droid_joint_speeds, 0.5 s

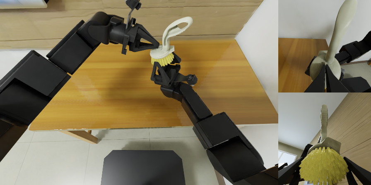R joints -18 7 23 -70 -4 38 -78, 520 -49 282, 15 36 92, 85 -52 6, 73. L joints 47 -22 -45 79 79 -57 -49, 531 -21 322, -17 -96 -23, -98 15 12, 1. Torso joints 40. Base. Camera 217 25 578, 49 1 -87, 1 -100 0

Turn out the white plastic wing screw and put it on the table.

[0.00, 0.00, 0.00, 0.00, 0.00, 0.00, 0.00, 0.68, -0.28, -0.09, 0.15, 0.66, -0.20, 1.07, -0.05, 1.00, 0.000, 0.000, 0.000, 0.000]
